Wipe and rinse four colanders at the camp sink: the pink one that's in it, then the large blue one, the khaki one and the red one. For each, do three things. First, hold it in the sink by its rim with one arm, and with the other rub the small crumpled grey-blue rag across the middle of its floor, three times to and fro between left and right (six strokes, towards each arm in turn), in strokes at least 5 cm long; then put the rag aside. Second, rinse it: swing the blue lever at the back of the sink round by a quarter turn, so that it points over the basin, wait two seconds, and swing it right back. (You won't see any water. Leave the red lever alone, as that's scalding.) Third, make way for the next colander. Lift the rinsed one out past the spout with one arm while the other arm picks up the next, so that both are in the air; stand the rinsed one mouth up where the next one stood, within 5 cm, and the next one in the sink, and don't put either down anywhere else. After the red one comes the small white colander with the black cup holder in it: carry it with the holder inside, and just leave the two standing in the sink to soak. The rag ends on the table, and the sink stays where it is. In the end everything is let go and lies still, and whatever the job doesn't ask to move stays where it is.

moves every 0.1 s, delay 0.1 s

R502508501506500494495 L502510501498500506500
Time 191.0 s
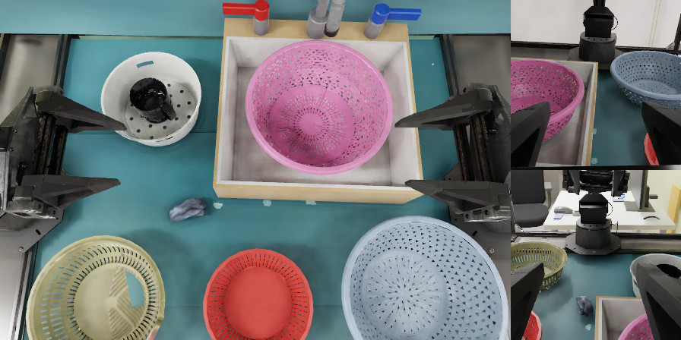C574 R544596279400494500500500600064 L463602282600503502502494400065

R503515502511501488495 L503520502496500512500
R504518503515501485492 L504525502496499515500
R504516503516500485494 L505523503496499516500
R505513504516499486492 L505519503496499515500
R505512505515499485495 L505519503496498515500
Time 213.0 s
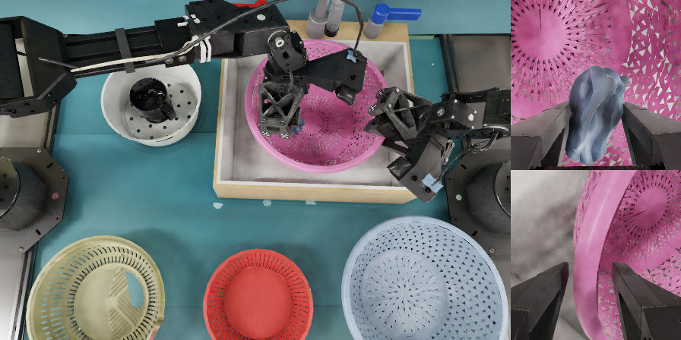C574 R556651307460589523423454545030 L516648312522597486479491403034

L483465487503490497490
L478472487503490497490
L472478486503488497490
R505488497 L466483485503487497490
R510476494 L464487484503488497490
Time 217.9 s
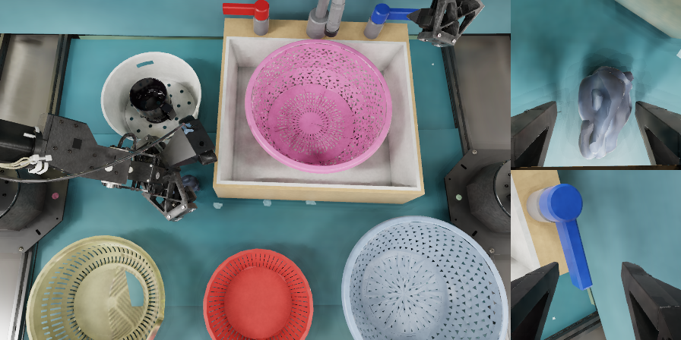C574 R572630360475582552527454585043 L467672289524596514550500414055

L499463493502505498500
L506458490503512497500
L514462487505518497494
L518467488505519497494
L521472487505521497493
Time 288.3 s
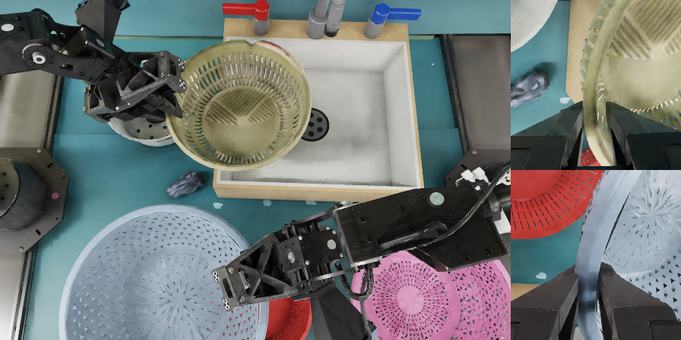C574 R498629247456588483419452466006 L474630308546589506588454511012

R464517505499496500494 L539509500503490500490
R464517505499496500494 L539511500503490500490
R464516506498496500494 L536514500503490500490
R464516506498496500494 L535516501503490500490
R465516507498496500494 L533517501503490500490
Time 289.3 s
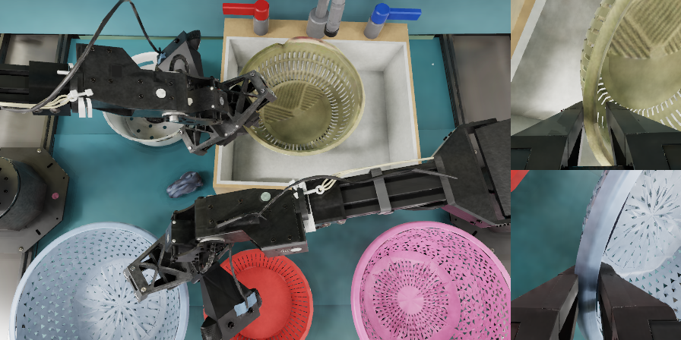C574 R467650249461589475425454452006 L502646310538589524577455545012

R484507506499499501494 L514513500502496499490
R485508505499498501494 L514514500502496499490
R489504505 L512509500502498499490
R493502505 L507508499
R497502504 L504506498
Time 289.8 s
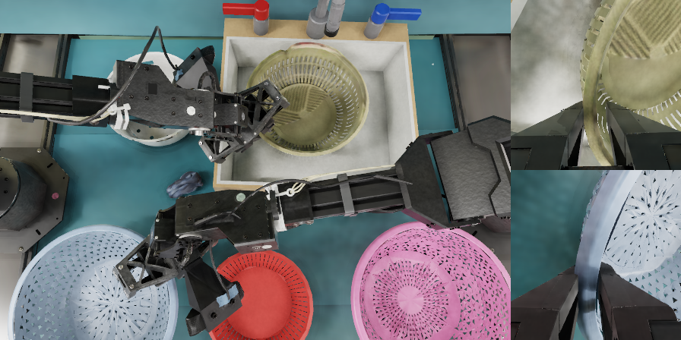C574 R462656249461589474427454450006 L506652311536589527574455551012

R498500504 L503507498
R499500504 L501507498
R501503505 L499508498
R502504506 L498509497
R503505505 L497510497
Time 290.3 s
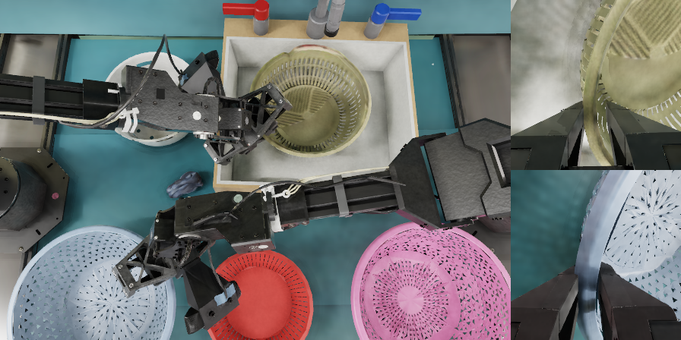C574 R461658249460588474428452450006 L508655311537589528573454551012

R502502505 L497508497
R503501506499501499525 L497505497502502501520
R503500506499501499525 L498502497502502501520
R503500506499501499518 L497502497502502501515
R503499506 L497502497
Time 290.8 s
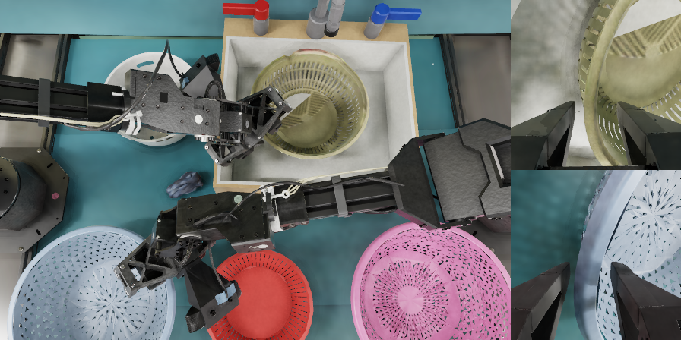C574 R461659249459587474428451450030 L508656311537588528573453550030

R503499506 L496502497
R502497504 L498501497
R501495503 L499500499
R500494500
R499492499
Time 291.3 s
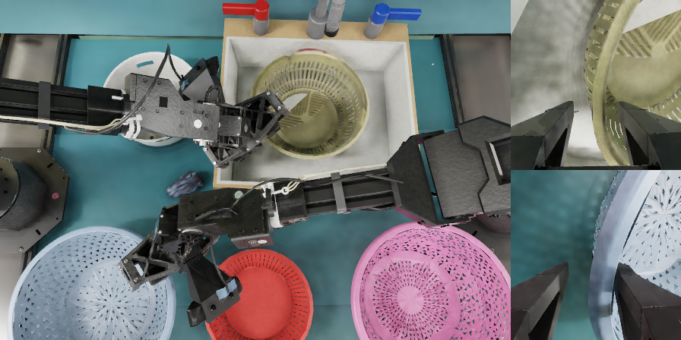C574 R462661250461588473427453451030 L507657310537588529574453549031

R499493499
R500493499
R500494499
R500498500
hold
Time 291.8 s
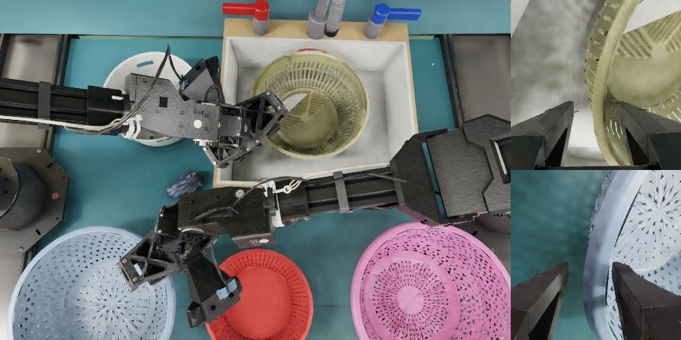C574 R461659250460588473427452451030 L507657310537588529574454549031

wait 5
R503492502 L497491497
R507485505 L493483494
R510479507 L491477493
R511477508 L490475492
R518479513501505499508 L486475493502505502515
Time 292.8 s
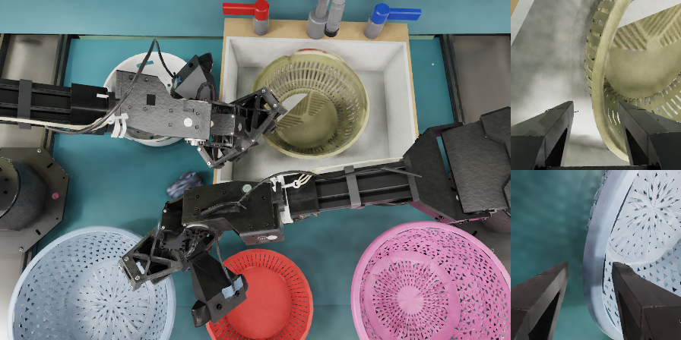C574 R464654251460587473428452451030 L505652309537588529573453549031

R527483516501509499508 L483474493504510503515
R532487518501513499509 L481478494505513504520
R534491519501514499506 L481483494506514505514
R535495521501514498506 L481490494506515505514
R536498521501514498500 L480495494506516505508
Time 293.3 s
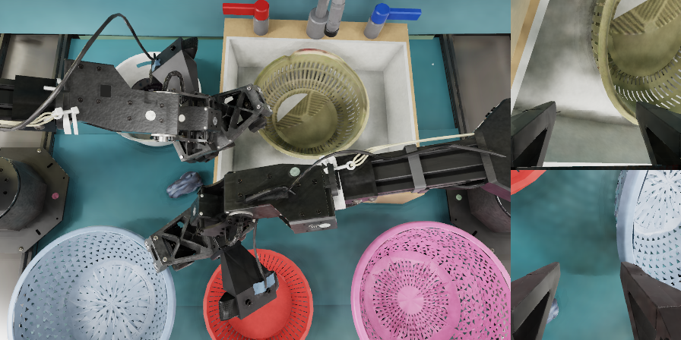C574 R478646258457588481420453464044 L497641305538588529584454531060

R536501523501514498500 L479500494506516505500
R536500522501514499500 L480502495507515505500
R536502522502515499500 L480505495507515505500
R535502521501514498500 L480506494507516505500
R535503522501514498500 L481507494507517505500
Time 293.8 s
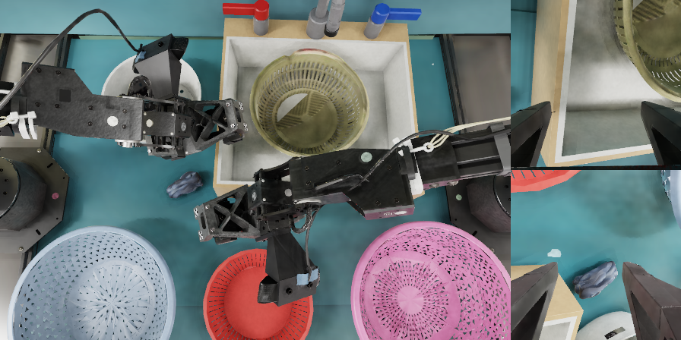C574 R493643266454588490414453481045 L489641303538588528590458508063

R535503523501514498500 L481508494507516506500
R534504525501515498500 L482509492507516506500
R534505525501515497500 L482509491508516506500
R534506526501515497500 L482510490508517506500
R533506526501514497500 L483511490508517506500
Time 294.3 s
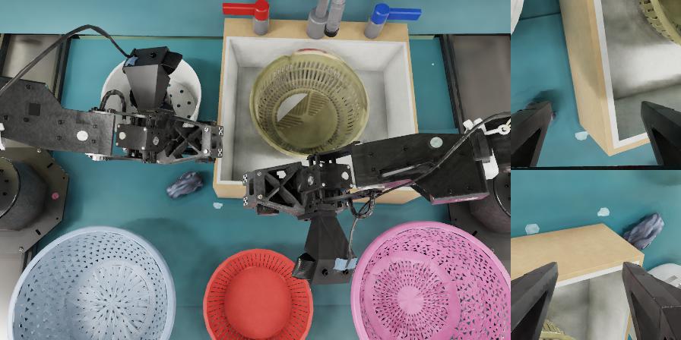C574 R510640276454589501411454503045 L479644299538588528592467479063

R534507527501514497500 L483512491508517507500
R533508527501515497500 L483513490508517507500
R534511527501515497500 L484514490507516507500
R534512526500515497500 L485514489507517506500
R534513526501515497500 L486516489507516507500
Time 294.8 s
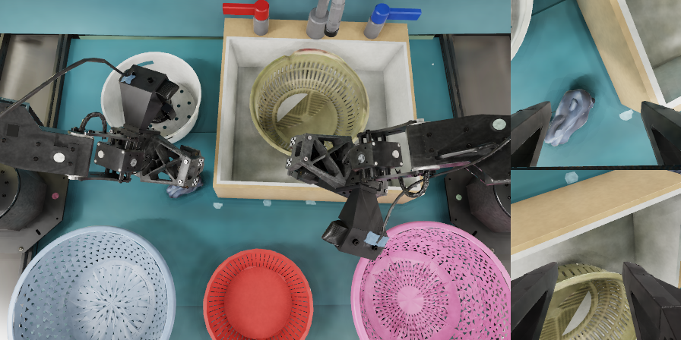C574 R525639286455589511415454524045 L472648295539588529585478453063

R533513527501515496500 L487518489508517507500
R534515526501515496500 L488519489508517508500
R533515526501516496500 L489519489508517508500
R522514517501510496500 L493514493505511505500
R520514516501509496500 L493515494505510505500
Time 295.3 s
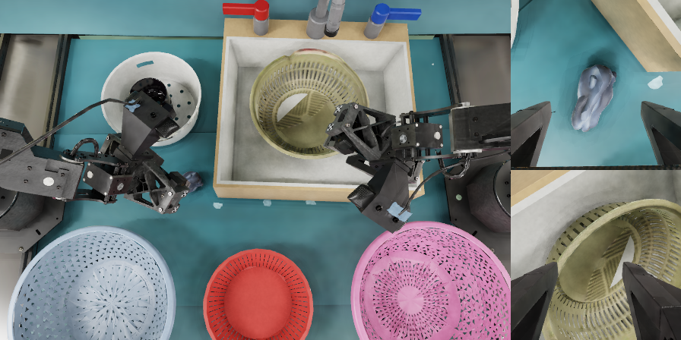C574 R538640295458589520421454541045 L468653290538588529574489434063

R520515516500509496500 L493516495505510506500
R520515517500510496500 L493517494505511507500
R514513512500507496500 L495515496503508506500
R511513509501505496500 L495514497503506505500
R511513509501505496500 L494514497503505505500
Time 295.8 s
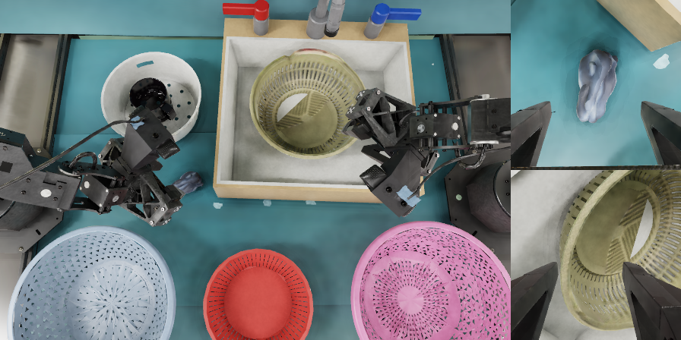C574 R545641301461588525427453550045 L466656288539588528566495425063

R511514509500505496500 L494514497503506505500
R510513509500505496500 L495513498503505505500
R508513508500504496500 L496512498503504505500
R507512507500504496500 L496512498503504505500
R507511507500504496500 L495513498502504505500
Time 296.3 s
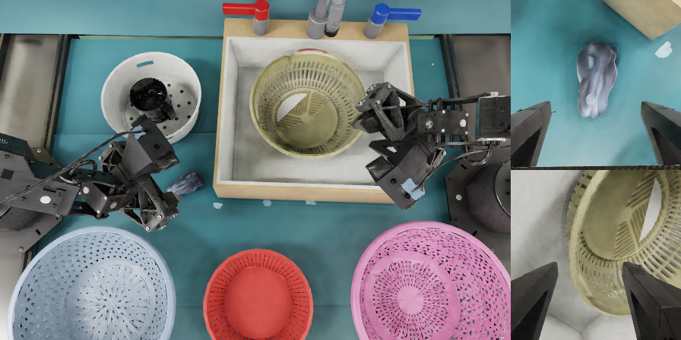C574 R549643304462588528430453554045 L465658286539587529560499420063

R507511507500504496500 L495513499502504505500
R506512505500503496500 L496511500502503504500
R504512504500501496500 L497510500501502504500
R502511502500500496500 L496510500501501504500
R501511502500500496500 L497509500501500504500
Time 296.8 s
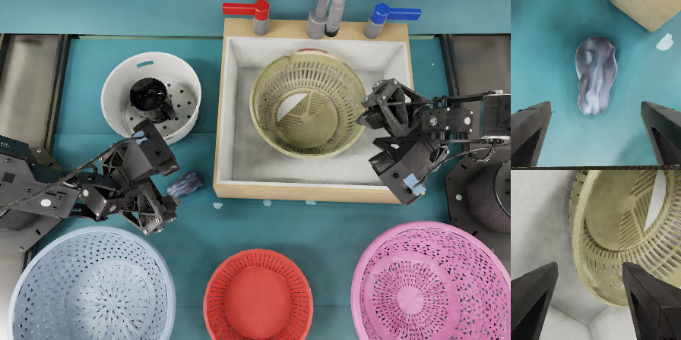C574 R551643305463588529432453556045 L464659286539588528557501418063

R501511501500500496500 L497509501501500504500
R501511501500500496500 L498506500
R501509501500500496500 L499502500
R500506501
R500504501
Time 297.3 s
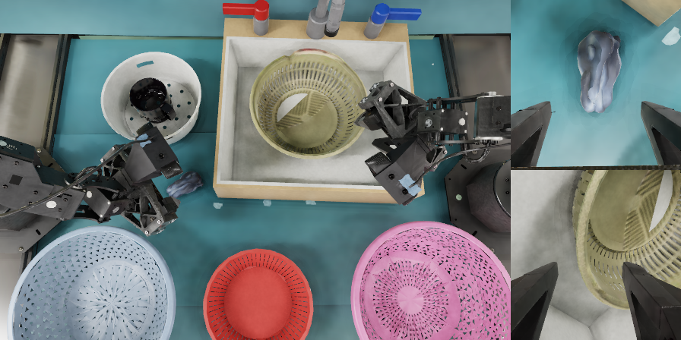C574 R551645305466589529431455556045 L463661286536589529557504418064

hold
hold
hold
hold
R496508503 L507507502500501499500
R492517507 L512516504
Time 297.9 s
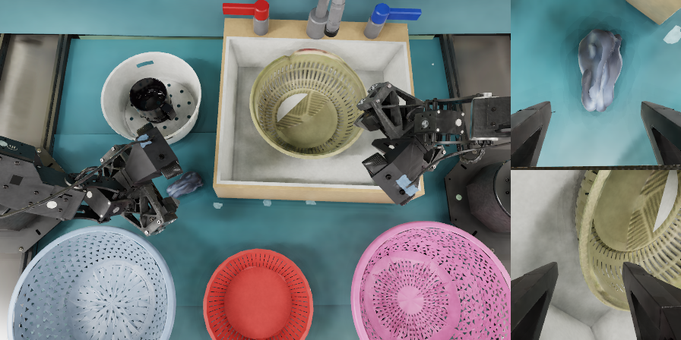C574 R550646306466590529430456556045 L463662286535589529556505417064

R491523509 L514521507500502499500
R492526508 L514520510
R494521506 L511516509
R496517504 L510512507
R499510502500500500460 L506506504500499498460
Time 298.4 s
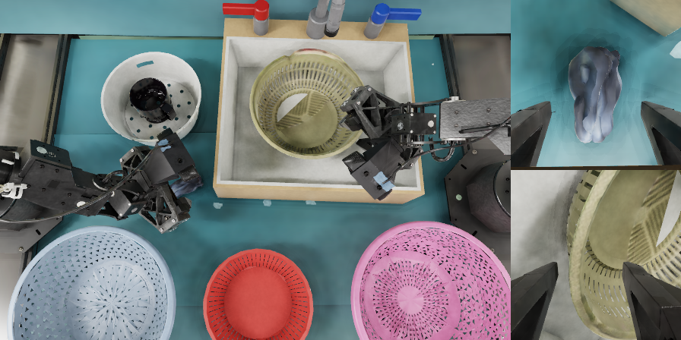C574 R546655309466589529431455556045 L467671288536589528554505416064

R501506501500501500460 L504501503500499498460
R502502500500500500469 L503499502500499499460
R502501499500500500488 L501499502500499499467
R502501499500500499489 L501499502500499499468
R502502499500500499489 L501499502499499499468
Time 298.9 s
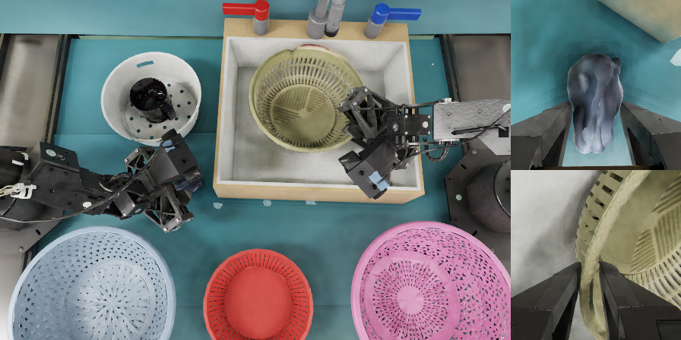C574 R546656310466589530431455557012 L469672288537588529554505416033

R502501499500500499489 L501499502
R502501499 L500499502
R502501499
L500493501
L500488500
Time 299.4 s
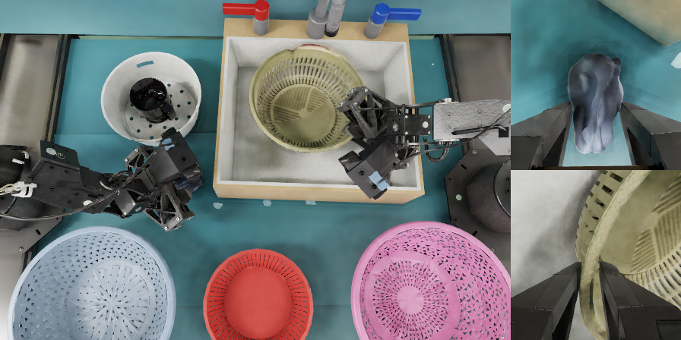C574 R546656310466589530431455557012 L468672289537588528554504416033

L501488500
L503486500
L504486499
L504486499
L504486500
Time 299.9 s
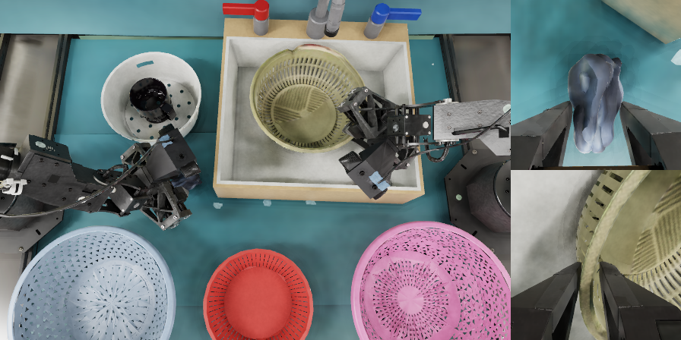C574 R546656310466589530431455557012 L468669289536589528554505416033

L503486499
L504487499
L503490499
L503493500
L503494499
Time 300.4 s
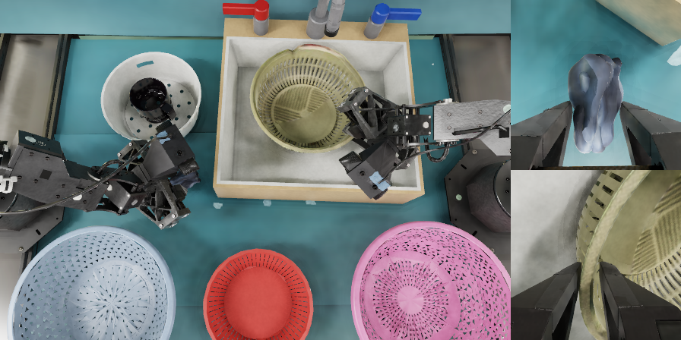C574 R546656310466589530431455557012 L468666289536589529555505416033

L503494499
L503495500
L504494499
L503496500
L502498500
hold
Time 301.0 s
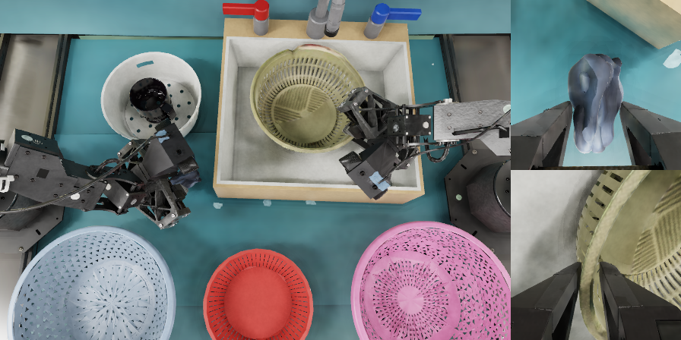C574 R546656310466589530431455557012 L468664289537588528555504416033

hold
L501488505501504501490
L502477511501508502490
L504469515501510503490
L504468516500509503490
L508468516499510503490
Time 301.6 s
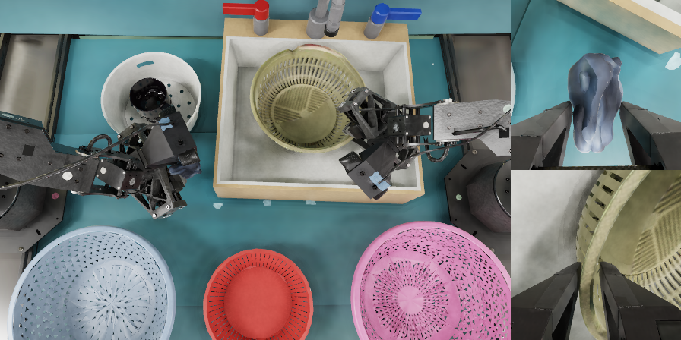C574 R546656310466589530431455557012 L469655293537589525542508410033

L511469517499511503490
L518473518498512503490
L524476518497513503490
L529484518497514504490
L532491517496514505490
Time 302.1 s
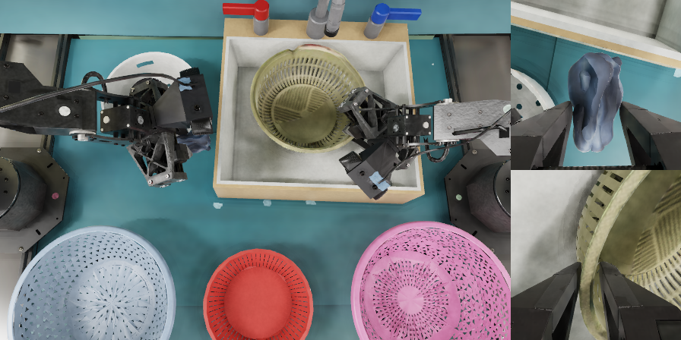C574 R547656310466589530431455557012 L476643301538591517522509403032

L534496517496514505490
L536498517496513504490
L536500518495514504490
L536501518495514504490
L536502518495515504490
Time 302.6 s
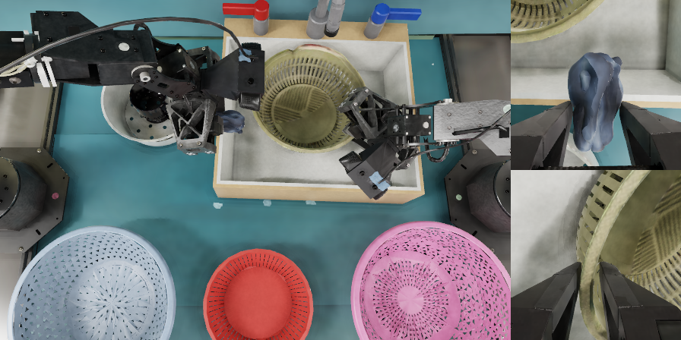C574 R547656310466589530431455557012 L491640309534594505496506400032

L536503517494515503490
L536505517494516503490
L535508518494515504490
L534512516494516504490
L532516515494516504490
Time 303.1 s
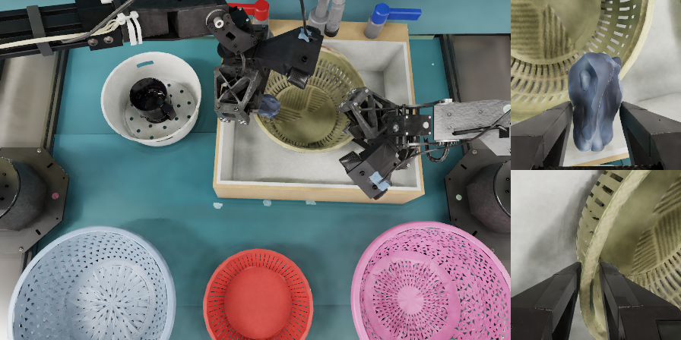C574 R547656310466589530431455557012 L506642317527596490470499405032

L527524512495515504490
L523530510495514504490
L519532509496514504490
L515530508497512505490
L510520506498508503490
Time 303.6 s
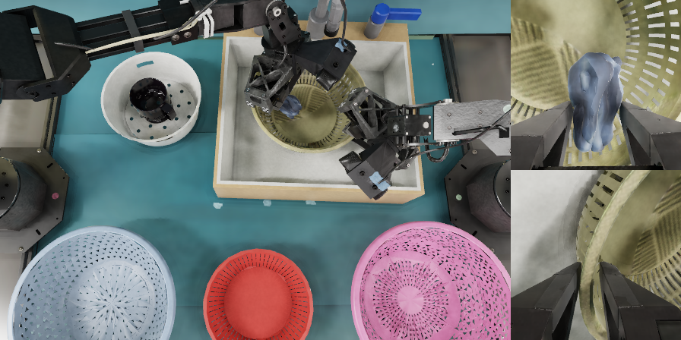C574 R547656310466589530431455557012 L516655324515597479447490416032

L506517502498505502490
L504515501
L502515500
L502509500
L501508499
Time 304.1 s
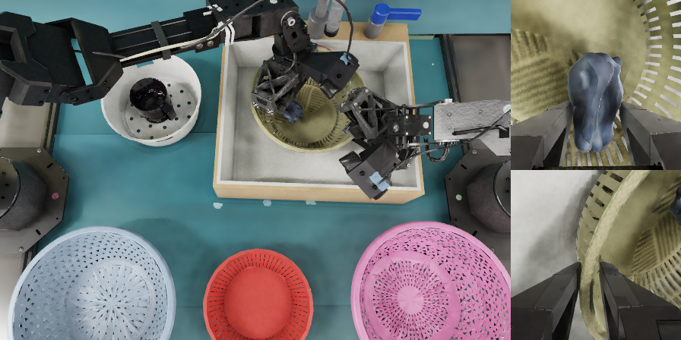C574 R547656310466589530431455557012 L518662325512597478443489418032

L500509498
L500510498
L499512496
L498511497
L498511496
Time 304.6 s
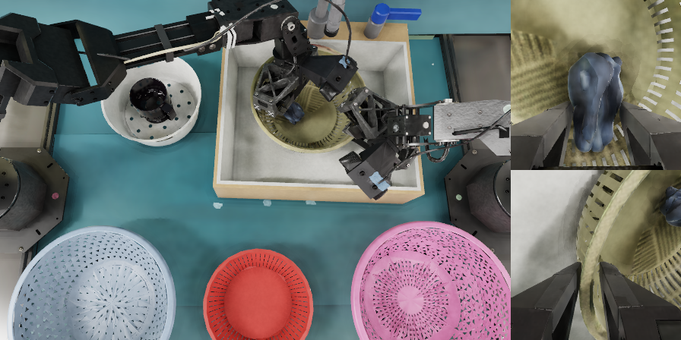C574 R547657310467589530431455557012 L518665326513597478443489418032

L498509496
L498508496
L497507496
L497507496
L497507496
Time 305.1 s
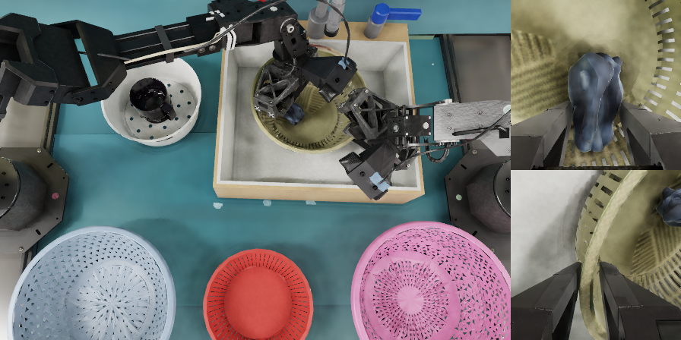C574 R547657309467589530431455557012 L519666326514597478443490418032

L497506497
L498504497
L498505496
L498505497
L498504497
L506505497499501496490
L513506497499501491490
L523506497500500485490
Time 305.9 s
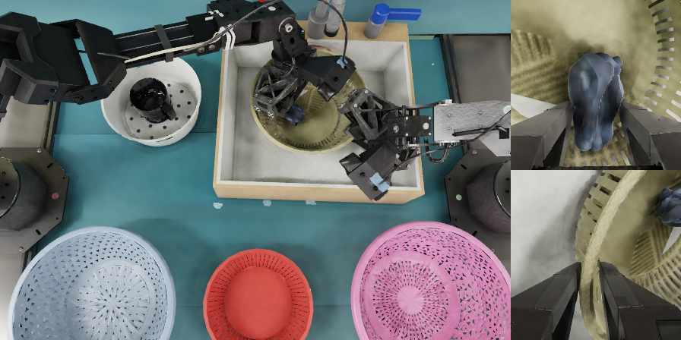C574 R547657309467590530430455556012 L519666326517596477443490418032

L531505496500500481490
L535505495500500479490
L535504496500500478490
L530503495500500481490
L525503496499499484490
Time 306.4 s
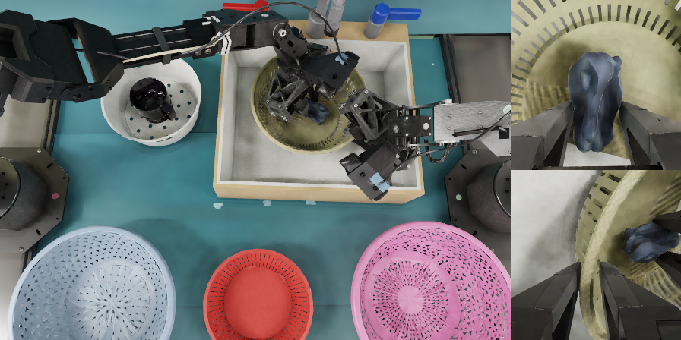C574 R547657309467590530430456556012 L534667326547585477442510419032

L508502496499499496490
L493503496499499506490
L479503496499500515490
L469503497500501521490
L464502497501502524490
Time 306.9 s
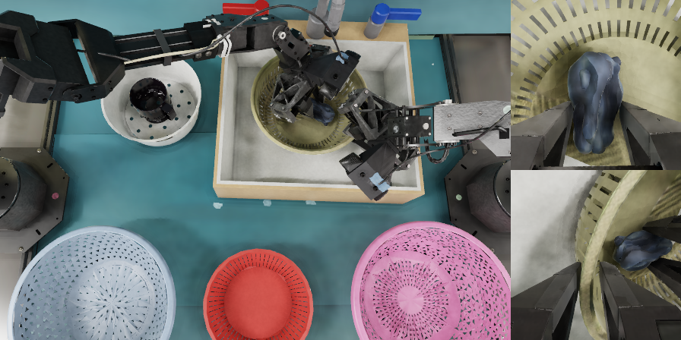C574 R547657309467590530431455557012 L531667326542588476443505418032

L462503498501501525490
L466502499501501522490
L471502500501501519490
L490503499500501507490
L507503500500500496490
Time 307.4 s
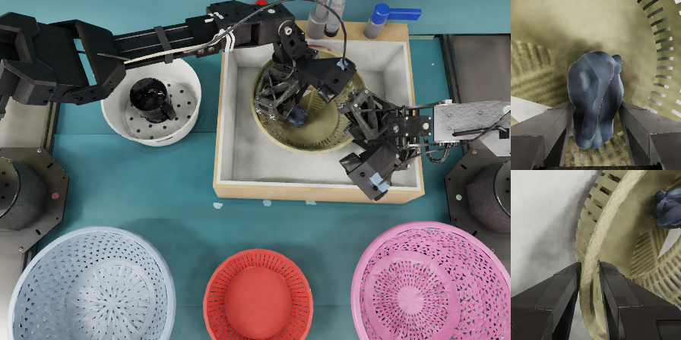C574 R547657309467590530431455557012 L519667325516596476442489419032

L522503500500499486490
L530504500501499480490
L534503499501500478490
L535503497500500478490
L530502497499499481490
